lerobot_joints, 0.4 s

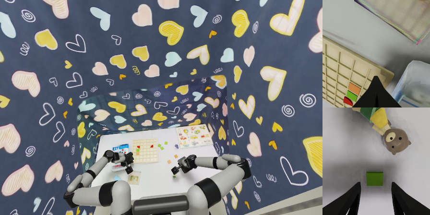R joints -67 57 -101 -112 -10 24 -44, 309 -189 30, 0 0 -100, 90 44 1, 41. L joints -30 64 -46 -101 -55 -42 -34, 398 201 33, 14 -35 -93, -28 88 -37, 0. Camera -87 -1 1164, 67 -4 -74, -8 -100 -1
{"right_j1.pos": -67.3, "right_j2.pos": 57.4, "right_j3.pos": -100.9, "right_j4.pos": -111.7, "right_j5.pos": -10.0, "right_j6.pos": 24.2, "right_j7.pos": -43.5, "right_grip.pos": 45, "left_j1.pos": -29.9, "left_j2.pos": 63.5, "left_j3.pos": -46.5, "left_j4.pos": -101.4, "left_j5.pos": -55.1, "left_j6.pos": -42.1, "left_j7.pos": -34.3, "left_grip.pos": 0}

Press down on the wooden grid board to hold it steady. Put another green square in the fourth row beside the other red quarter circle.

{"right_j1.pos": -66.7, "right_j2.pos": 57.0, "right_j3.pos": -101.0, "right_j4.pos": -111.1, "right_j5.pos": -10.2, "right_j6.pos": 24.6, "right_j7.pos": -43.2, "right_grip.pos": 47, "left_j1.pos": -29.4, "left_j2.pos": 63.1, "left_j3.pos": -46.4, "left_j4.pos": -100.9, "left_j5.pos": -55.9, "left_j6.pos": -41.9, "left_j7.pos": -33.6, "left_grip.pos": 0}
